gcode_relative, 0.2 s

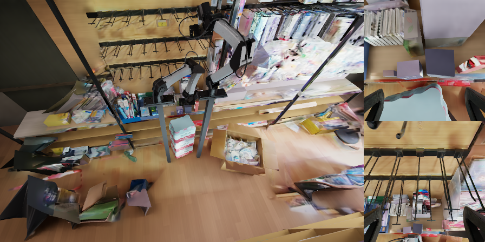R 274 -132 806, 83 -1 -55, 0 -100 2, 98. L 219 -50 228, 65 3 -76, -1 -100 -5, 97. Camera -742 163 1234, 59 -11 -80, -18 -98 0

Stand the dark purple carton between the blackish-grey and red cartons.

T2 G91 G1 X0.5 Y-0.4 Z-0.4 A-0.1 B0.0 C0.0 S98.2
